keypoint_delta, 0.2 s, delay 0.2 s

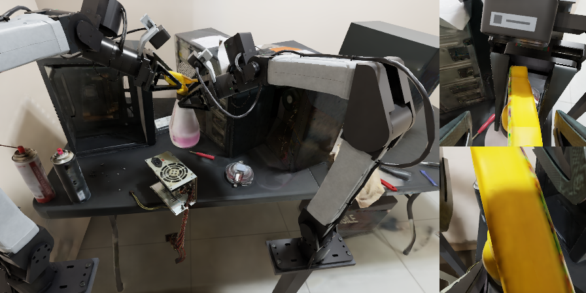R -74 278 542, -92 38 -6, -5 2 100, 37. L -99 223 541, 85 44 29, 33 -2 -94, 63. Camera 566, 4 62 78, 100 -7 0

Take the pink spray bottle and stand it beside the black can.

R500502500498502538502501463 L500500500499500505502500496
